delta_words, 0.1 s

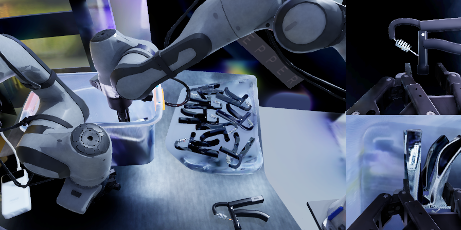R -152 660 668, 8 100 2, 17 0 -99, 46. L -232 695 425, -24 95 22, 87 10 49, 38. Camera 725, 0 67 75, 100 0 0

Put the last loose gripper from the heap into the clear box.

R down 6 tipaway 0 close 40 L left 1 down 6 away 1 tipaway 0 close 1
